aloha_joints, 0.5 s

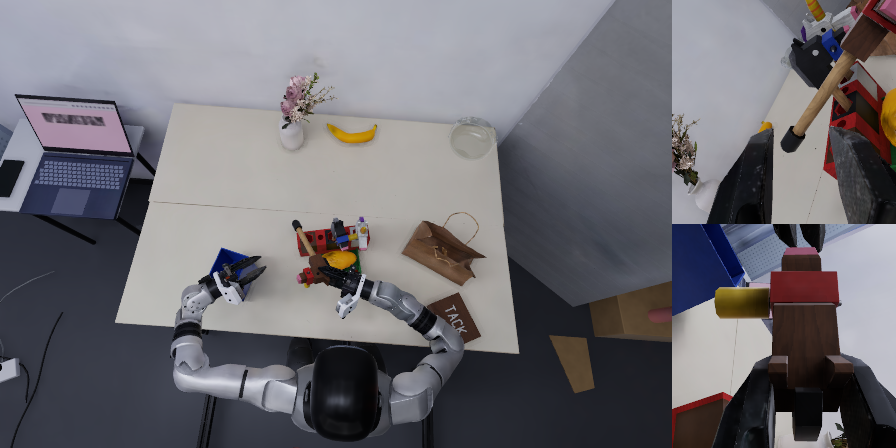R joints -48 -44 46 -18 -5 -11 14, 273 70 218, 27 96 0, 37 -11 92, 26. L joints -29 99 -59 18 -76 -72 -45, 276 223 245, 59 -81 -5, -60 -39 -70, 26. Camera 66 27 1124, 35 2 -93, 8 -100 1
[-0.507, 1.728, -1.032, 0.318, -1.320, -1.264, -0.778, 0.31, -0.836, -0.775, 0.802, -0.308, -0.085, -0.189, 0.252, 0.30]

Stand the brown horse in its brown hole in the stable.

[-0.810, 1.595, -0.919, 0.195, -0.579, -1.027, -0.571, 0.33, -1.089, -0.912, 0.806, -0.162, 0.092, -0.483, 0.642, 0.00]
